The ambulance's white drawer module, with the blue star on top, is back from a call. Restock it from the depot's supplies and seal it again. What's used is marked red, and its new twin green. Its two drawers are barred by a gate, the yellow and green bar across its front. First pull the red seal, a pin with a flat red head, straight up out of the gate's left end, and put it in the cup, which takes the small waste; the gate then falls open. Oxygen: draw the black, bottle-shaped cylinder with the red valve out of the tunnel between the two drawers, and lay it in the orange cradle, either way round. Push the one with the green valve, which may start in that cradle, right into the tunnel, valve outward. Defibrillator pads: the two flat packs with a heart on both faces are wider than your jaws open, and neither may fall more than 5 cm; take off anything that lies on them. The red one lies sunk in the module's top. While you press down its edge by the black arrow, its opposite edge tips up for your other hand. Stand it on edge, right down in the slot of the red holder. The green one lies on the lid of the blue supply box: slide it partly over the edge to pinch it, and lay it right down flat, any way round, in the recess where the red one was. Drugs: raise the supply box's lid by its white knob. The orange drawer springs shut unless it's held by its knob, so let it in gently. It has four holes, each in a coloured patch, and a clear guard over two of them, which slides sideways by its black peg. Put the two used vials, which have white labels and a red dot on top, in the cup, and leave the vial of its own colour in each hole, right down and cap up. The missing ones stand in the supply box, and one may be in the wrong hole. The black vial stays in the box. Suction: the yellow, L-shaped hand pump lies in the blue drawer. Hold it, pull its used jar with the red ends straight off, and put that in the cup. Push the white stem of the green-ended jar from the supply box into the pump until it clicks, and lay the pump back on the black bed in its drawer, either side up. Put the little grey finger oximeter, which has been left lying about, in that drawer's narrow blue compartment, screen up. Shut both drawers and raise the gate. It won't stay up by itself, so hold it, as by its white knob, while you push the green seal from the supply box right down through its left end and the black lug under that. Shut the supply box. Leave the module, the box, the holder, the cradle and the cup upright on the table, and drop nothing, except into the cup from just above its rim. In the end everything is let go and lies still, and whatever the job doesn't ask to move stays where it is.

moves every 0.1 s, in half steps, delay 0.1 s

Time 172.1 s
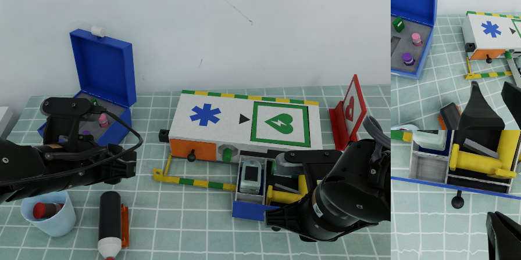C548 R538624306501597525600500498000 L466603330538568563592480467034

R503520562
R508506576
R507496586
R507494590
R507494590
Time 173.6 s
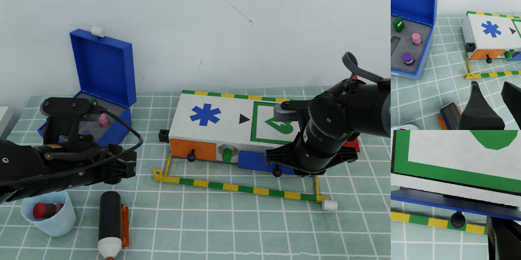C548 R543629337500597525600500499000 L466603330538568563592480467034

R499494522
R501494523
R499496517
R499496513
R496494509
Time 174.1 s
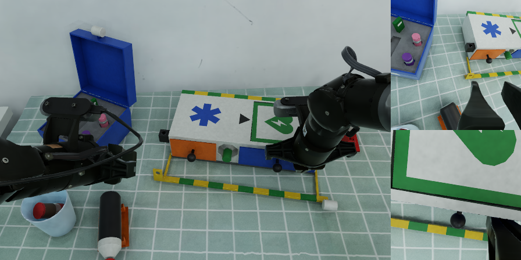C548 R543629339500597525600500499000 L466603330538568563592480467034

R496494509
R496494509
R496494509
R496494509
R496496509
R496496509
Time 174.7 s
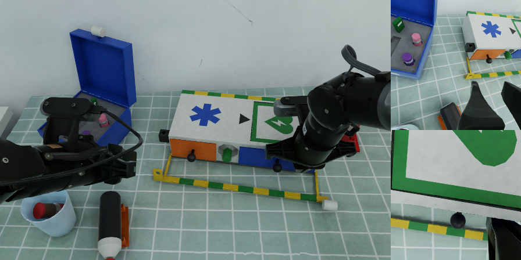C548 R543629339500597524600500499000 L466603330538568563592480467034

R498496508
R498496508
R498496508
R497496507
R497496507
R497496507
R497496507
R499496506
R499498506
R499498506
R499498506
R499498506
R499498506
R498498504
R498498504
R498498504
R498498504
R498498504
R498498504
R498498504
R500468500509498499500 L496498509492500505487
R502438496515496498500 L491498520483502511487
R504416491519494497500 L487498525476500515494
